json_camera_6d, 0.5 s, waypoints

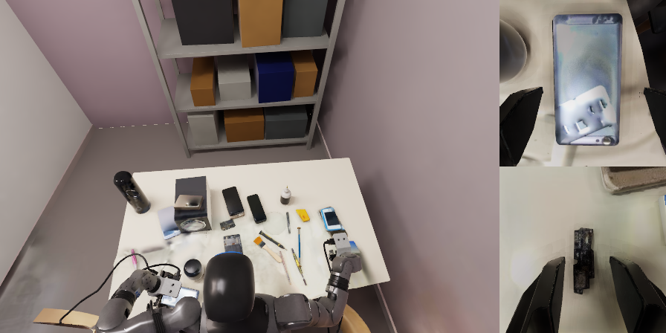R 332 346 1100, -5 15 99, 99 -12 7, 34. L -270 449 993, 38 61 70, -22 79 -57, 77. Camera 1135, -3 -57 -82
{"right": {"position": [0.332, 0.346, 1.100], "rotation": [-0.125, -0.982, 0.141, 0.991, -0.116, 0.066], "gripper": 0.034}, "left": {"position": [-0.270, 0.449, 0.993], "rotation": [0.898, -0.070, -0.435, -0.215, 0.792, -0.571], "gripper": 0.077}}

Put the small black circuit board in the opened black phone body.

{"right": {"position": [0.332, 0.356, 1.114], "rotation": [-0.124, -0.982, 0.140, 0.991, -0.116, 0.067], "gripper": 0.032}, "left": {"position": [-0.271, 0.449, 0.993], "rotation": [0.897, -0.068, -0.436, -0.216, 0.793, -0.570], "gripper": 0.078}}
